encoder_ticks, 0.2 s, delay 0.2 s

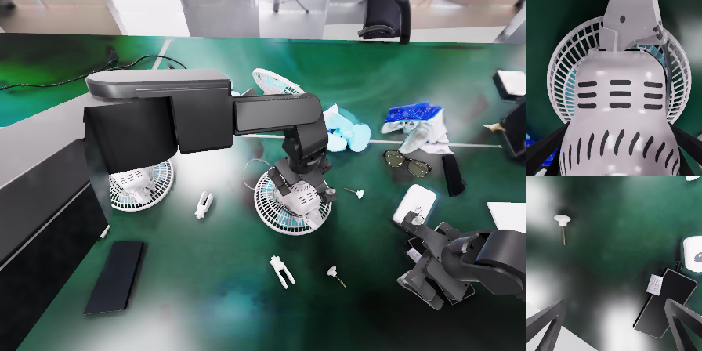R joints 13 63 34 -125 -40 -4 61, 303 -272 135, 15 15 -98, 70 -71 0, 99. L joints 64 -2 -94 67 16 -73 -37, 494 -47 118, -1 -1 -100, -52 85 0, 87. Torso joints 20. Base. Camera 215 28 633, 51 2 -86, 1 -100 -1
2193,2763,2433,624,1594,2005,2746,99,2775,2031,980,2814,2234,1222,1626,87,20,0,0,2048

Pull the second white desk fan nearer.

2193,2763,2433,624,1594,2005,2746,100,2780,2040,940,2804,2216,1252,1665,46,20,0,0,2048
